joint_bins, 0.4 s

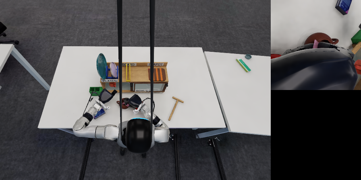R joints -8 -19 45 -18 -54 4 13, 245 69 73, -1 56 -83, 44 75 50, 4, tips -18 76 115, -17 95 116, -53 46 56. L joints 2 78 -35 -15 37 -1 31, 297 195 100, 48 -12 -87, 53 -75 40, 73, tips 15 42 125, 18 131 123, 51 52 62. Camera -139 14 1049, 46 0 -89, 4 -100 2

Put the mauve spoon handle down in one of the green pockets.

126 129 125 110 128 137 146 0 128 128 128 128 128 128 128 128 128 127 123 132 122 106 132 114 193 128 128 128 128 128 128 128 128 128
